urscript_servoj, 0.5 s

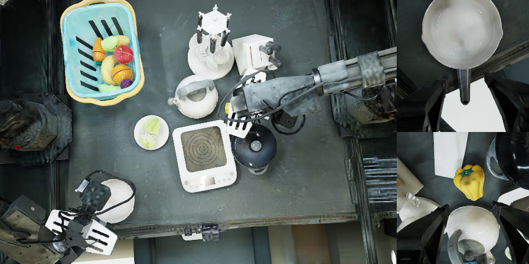R joints 4 10 15 -9 68 -148, 8 -92 89, 16 -6 -99, -90 39 -17, 55. L joints -54 2 28 2 60 -119, -261 280 77, 3 -1 -100, -44 -90 -1, 47. Camera -133 20 733, 12 -1 -99, -8 -100 0
servoj([0.0688, 0.1736, 0.2658, -0.1649, 1.1919, -2.5860]) # right
rq_move(33) # right
servoj([-0.9380, 0.0309, 0.4938, 0.0277, 1.0510, -2.0774]) # left
rq_move(67) # left

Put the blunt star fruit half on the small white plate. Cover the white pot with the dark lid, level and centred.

servoj([0.0688, 0.1815, 0.2658, -0.1706, 1.1919, -2.5948]) # right
servoj([-1.0003, 0.0556, 0.4565, 0.0059, 1.0496, -2.1180]) # left
rq_move(71) # left
